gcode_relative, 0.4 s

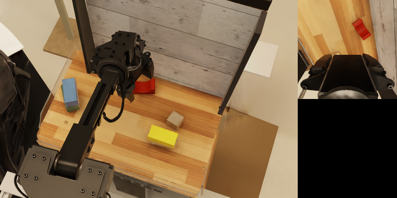R 309 12 153, 3 -10 -99, 95 -30 6, 56. Camera -2 -116 862, 37 13 -92, 32 -95 0

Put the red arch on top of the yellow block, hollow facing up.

G91 G1 X24.3 Y13.5 Z-27.8 A1.7 B-5.5 C14.6 S56.0
